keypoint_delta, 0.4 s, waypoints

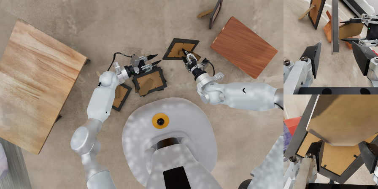R 221 984 25, -39 65 66, 13 74 -65, 50. L 77 966 -4, 90 17 39, 41 -64 -65, 46. Camera 1162, -1 98 -21, 100 1 0

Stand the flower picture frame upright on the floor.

R498498501506529475495470528 L504499502502496497499502504
